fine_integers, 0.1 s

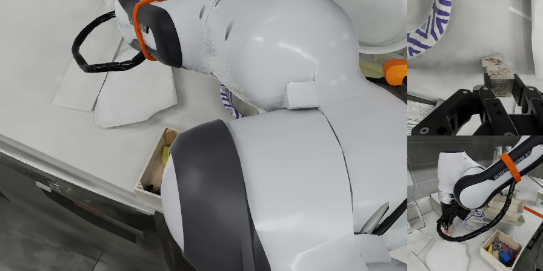R 689 276 67, 18 5 -98, -18 98 2, 29. Camera 91 133 799, 47 10 -88, 20 -98 0
68859,27557,6660,-2608,29436,520,2935

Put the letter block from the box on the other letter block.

69171,27508,6146,-2621,29204,615,0
